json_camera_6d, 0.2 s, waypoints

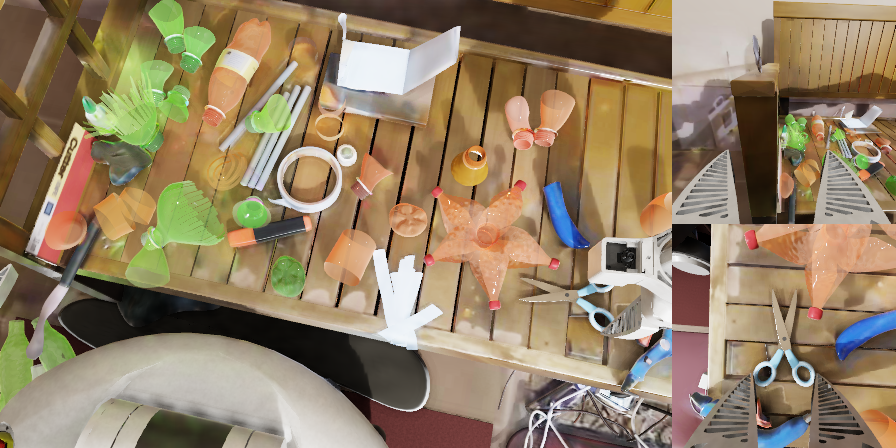R 368 100 797, 1 29 96, 14 -95 28, 77. L -399 41 618, 20 -78 60, 98 20 -6, 119. Camera 809, 0 -29 -96
{"right": {"position": [0.368, 0.100, 0.797], "rotation": [-0.989, -0.136, 0.049, 0.144, -0.948, 0.283], "gripper": 0.077}, "left": {"position": [-0.399, 0.041, 0.618], "rotation": [0.073, -0.598, -0.798, 0.978, 0.199, -0.060], "gripper": 0.119}}

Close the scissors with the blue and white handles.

{"right": {"position": [0.365, 0.100, 0.797], "rotation": [-0.990, -0.137, 0.047, 0.144, -0.948, 0.284], "gripper": 0.068}, "left": {"position": [-0.399, 0.041, 0.618], "rotation": [0.073, -0.598, -0.798, 0.978, 0.199, -0.060], "gripper": 0.119}}
